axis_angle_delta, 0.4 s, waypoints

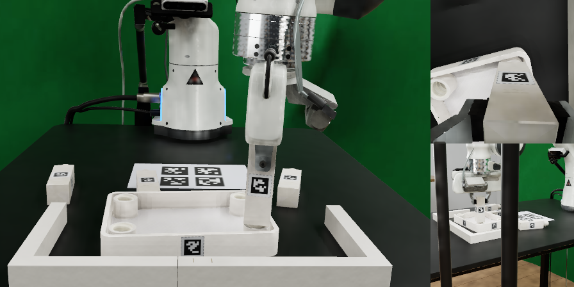R 585 32 121, -1 -1 -100, 96 -26 -1, 32. Camera 1151 -107 276, -96 14 -24, 13 99 3

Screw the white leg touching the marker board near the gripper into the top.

position: 0.1 0.3 -0.1; rotation: 0.69 -0.42 -0.59 1.4; gripper: 3.1
